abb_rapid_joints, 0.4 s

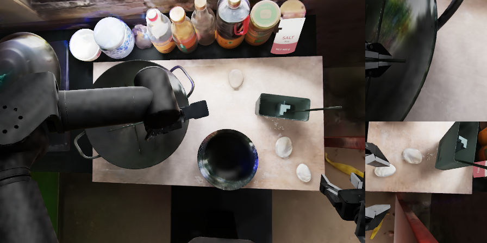R joints 71 -31 -30 -155 -57 55 -21, 162 -311 143, 46 4 -88, 9 -100 0, 68. L joints -83 30 -118 -104 97 74 32, 331 199 81, 10 27 -96, -96 -24 -17, 6. Camera 280 12 871, 5 14 -99, 1 -99 -14
T_ROB_R: MoveAbsJ [71.0,-31.3,-30.4,-154.6,-57.3,55.0,-20.6], vmax, fine, tool0;
T_ROB_R: g_MoveTo 68.3;
T_ROB_L: MoveAbsJ [-83.2,29.6,-118.0,-104.2,97.3,73.8,32.2], vmax, fine, tool0;
T_ROB_L: g_MoveTo 5.6;

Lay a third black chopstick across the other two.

T_ROB_R: g_MoveTo 68.1;
T_ROB_L: MoveAbsJ [-84.8,28.5,-120.6,-104.0,97.7,72.1,31.5], vmax, fine, tool0;
T_ROB_L: g_MoveTo 0.0;
